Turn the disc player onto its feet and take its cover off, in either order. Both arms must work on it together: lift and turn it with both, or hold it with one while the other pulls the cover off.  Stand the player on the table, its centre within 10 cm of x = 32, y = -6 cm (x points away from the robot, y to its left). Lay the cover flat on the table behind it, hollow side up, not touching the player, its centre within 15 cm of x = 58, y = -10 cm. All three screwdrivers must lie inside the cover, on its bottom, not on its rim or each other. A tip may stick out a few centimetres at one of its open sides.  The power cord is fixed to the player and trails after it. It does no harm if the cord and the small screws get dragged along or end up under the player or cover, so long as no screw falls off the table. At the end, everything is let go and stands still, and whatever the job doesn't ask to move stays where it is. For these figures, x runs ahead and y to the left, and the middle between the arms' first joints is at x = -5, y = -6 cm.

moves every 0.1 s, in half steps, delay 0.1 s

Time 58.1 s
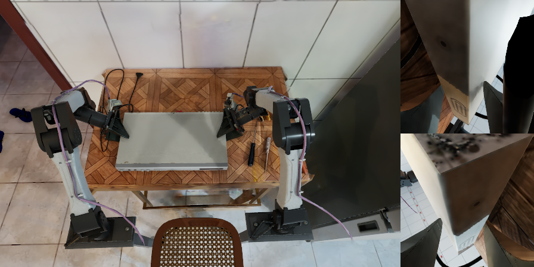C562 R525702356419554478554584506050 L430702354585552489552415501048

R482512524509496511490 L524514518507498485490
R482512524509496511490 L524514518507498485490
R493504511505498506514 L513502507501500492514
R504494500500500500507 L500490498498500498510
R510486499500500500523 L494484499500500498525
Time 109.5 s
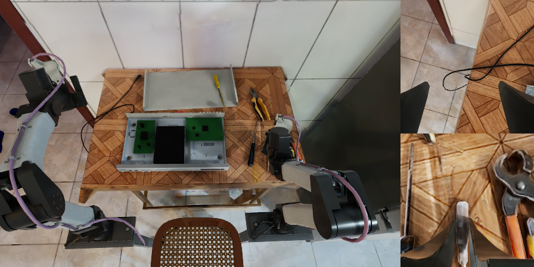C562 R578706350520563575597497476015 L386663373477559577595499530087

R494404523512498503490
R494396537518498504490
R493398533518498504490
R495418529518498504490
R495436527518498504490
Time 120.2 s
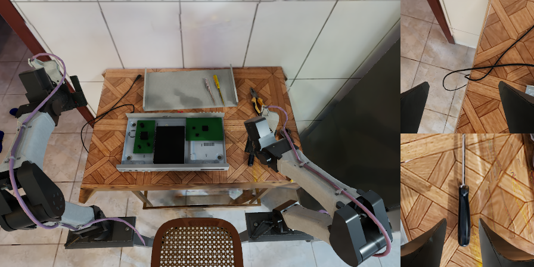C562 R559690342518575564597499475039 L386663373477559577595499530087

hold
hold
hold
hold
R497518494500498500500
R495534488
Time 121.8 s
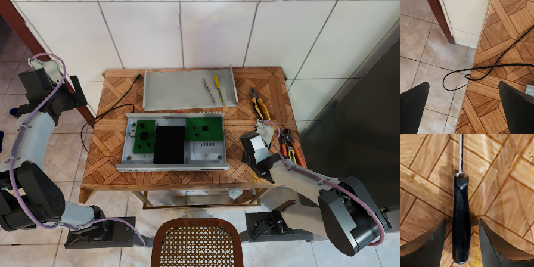C562 R558706339516574566597500476039 L386663373477559577595499530087

R500512500
R500512500
R500512498496498498471
R500512496494498499471
R499512494494498501482
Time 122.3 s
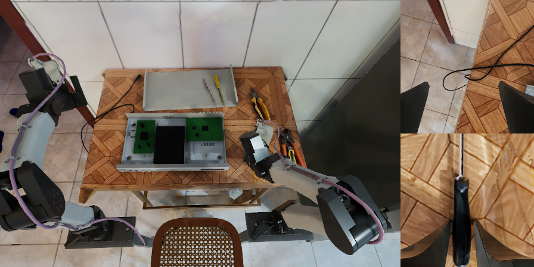C562 R558706340517573566597500475025 L386663373477559577595499530087

R497510494494498501486
R497512492494498501486
R497512492494498501486
R499476494494498501490
R499440494494498501490
R494420501
R484408522511498507490
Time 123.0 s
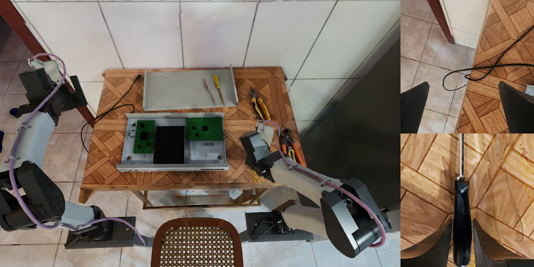C562 R560704335520578559597493476025 L386663373477559577595499530087

R481404532515500511490
R484410526513500509490
R486430523513500509490
R486446523513500509490
R490460519511500507490
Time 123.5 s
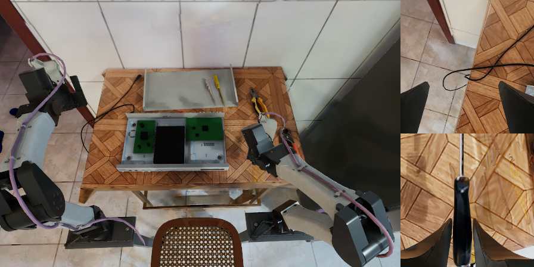C562 R559694337519577561597495476025 L386663373477559577595499530087

R490464517511500507490
R490464519511500507490
R490464519511500507490
R491468515509500505490
R497480508506500503490
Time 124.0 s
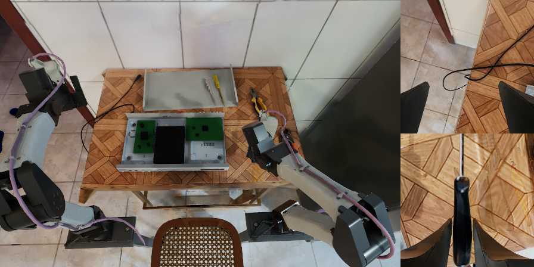C562 R558691339517575564597498476025 L386663373477559577595499530087

R500492504
R500498500
hold
hold
R482500524500494500490
R462500548500490500490
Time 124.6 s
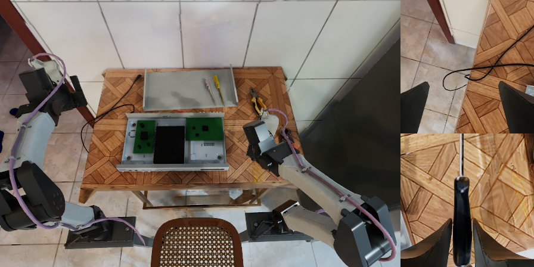C562 R557689340516574565597500476025 L386663373477559577595499530087

R448502565500486498490
R444506568498482496490
R442506566498480496490
R440506566498480496490
R438506564498480498490
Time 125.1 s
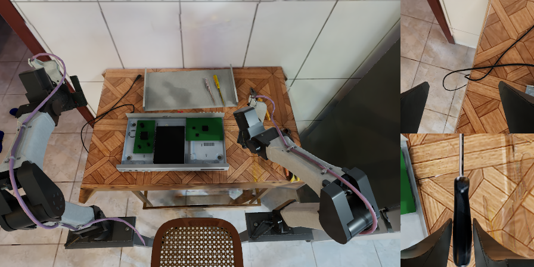C562 R547688354511574566599500484025 L386663373477559577595499530087

R438508566498478498490
R436508566498478498490
R436510566498478496490
R436510564498478496490
R436512564498478496490
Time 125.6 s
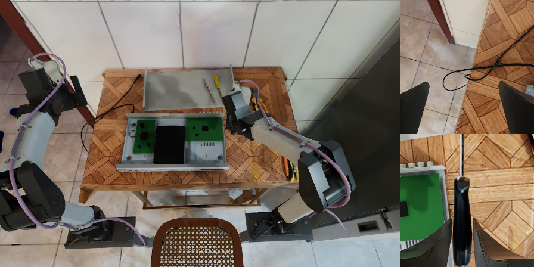C562 R536688369504574567600500494025 L387663373477559577595499530087

R434512565498478498490
R434514565496478498490
R436516562496478496490
R436518560496478496490
R437522558495478494490
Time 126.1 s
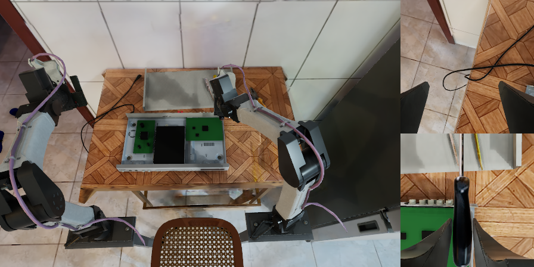C562 R524686385496573568600501504025 L387663373477559577595499530087

R437522556493478495490
R435524558493478495490
R434524561496478496490
R433524559496478496490
R439542556496478496490
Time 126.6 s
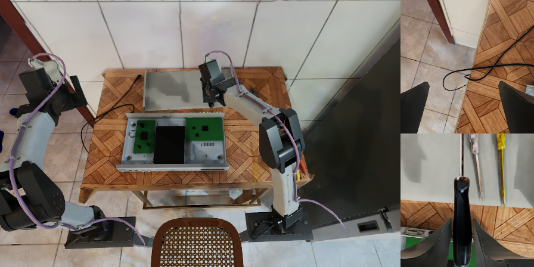C562 R513686399490573567599500515025 L387663373477559577595499530087

R443558556496480496490
R450570549494482497490
R465578536491486495490
R476578524494490497490
R486578519494494497490
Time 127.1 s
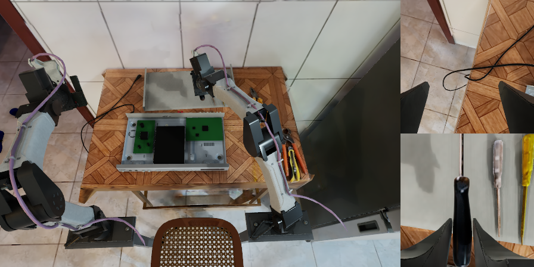C562 R504693410485574566597500522025 L387663373477559577595499530087

R488576521496496496490
R488576519
R491580513
R495572507
R498568500496496496490
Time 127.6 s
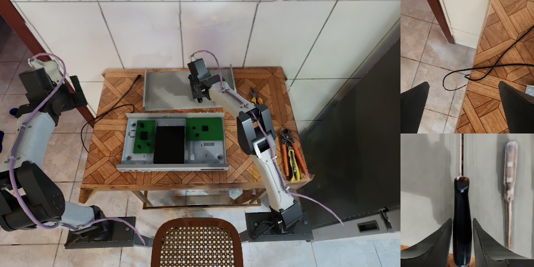C562 R502702413484573566597500523025 L387663373477559577595499530087

R499560494494496497514
R503558492494496497509
R505560487491496495507
R507560485489496493500
R507556485489496493500
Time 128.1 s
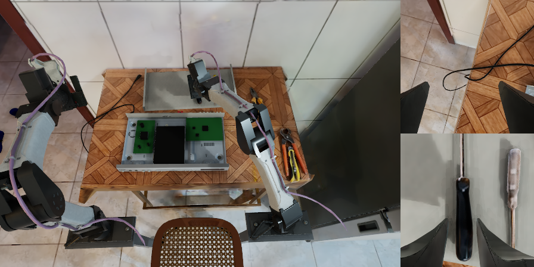C562 R501702415483572568597501523034 L387663373477559577595499530087

R507556485489496495500
R505552485489498495500
R508496477494498497500
R509436469
R518392456
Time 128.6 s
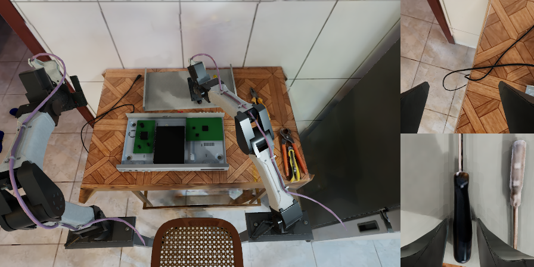C562 R503706412484575565597499524034 L387663373477559577595499530087

R520348454
R508352479511500505510
R521356484517500508510
R540380478515500509506
R542402474511500507500
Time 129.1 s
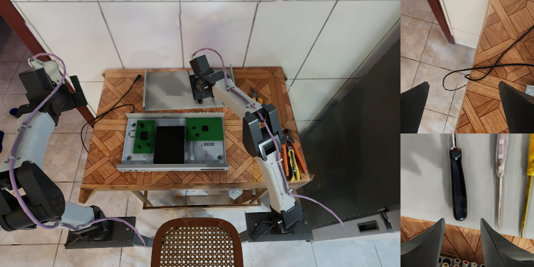C562 R508693403486579560597498526044 L387663373477559577595499530087

R556412478511502507514
R568420477513502507514
R577426468511500505508
R579424468513500507515
R575422469513498507514
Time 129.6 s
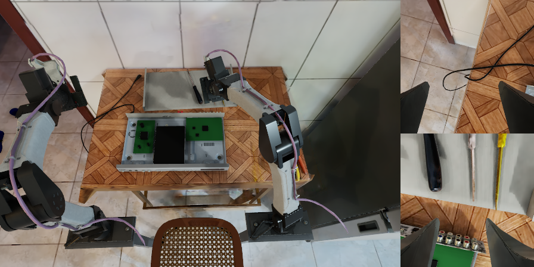C562 R522689397487579560597498524063 L387663373477559577595499530087

R571426469513498507508
R546432481513498505500
R539438484513498505514
R534444483513496505514
R536446482511498505509
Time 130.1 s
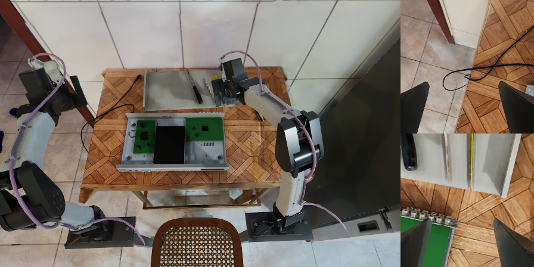C562 R533686391486579560597499524085 L387663373477559577595499530087

R535440489513500505500
R527440491513500505500
R521444492513498505500
R518446494513498505500
R518448494513500505500
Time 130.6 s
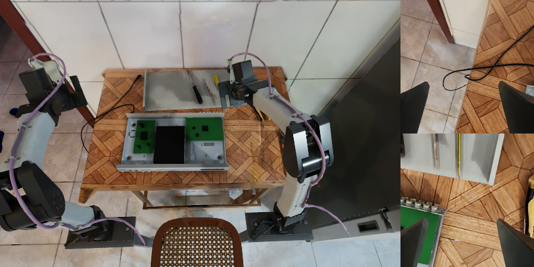C562 R539685388486579560597499524085 L387663373477559577595499530087

R518446494513500505500
R514446497513500505500
R510446501515500505500
R510448499513500505500
R508450499513500505500
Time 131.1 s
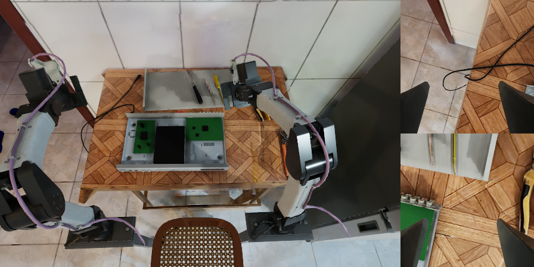C562 R541684387485579560597499525085 L387663373477559577595499530087

R506450501513500505500
R504450502513500505500
R502450502513500505500
R504450502513500505500
R504450502513502505500
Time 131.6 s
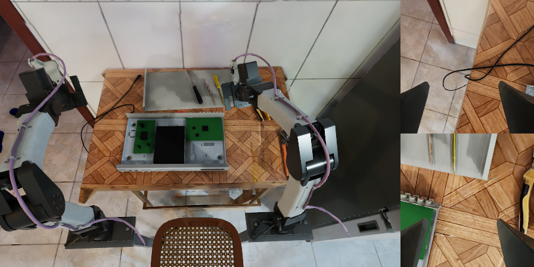C562 R542683387485578560597500525085 L387663373477559577595499530087

R502456504510502503500
R500474502506500501500
R500492502
hold
hold
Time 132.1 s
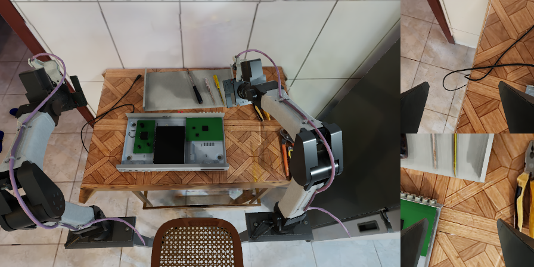C562 R542678387484575564597500525085 L387663373477559577595499530087

hold
hold
hold
hold
hold
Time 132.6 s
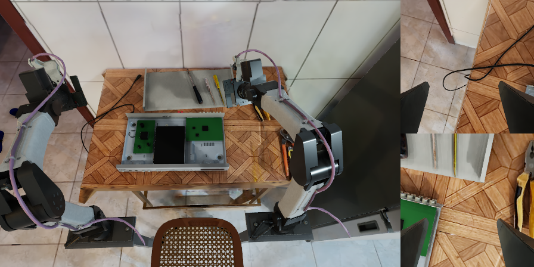C562 R542678387484575564597500525085 L387663373477559577595499530087

hold
hold
hold
hold
hold
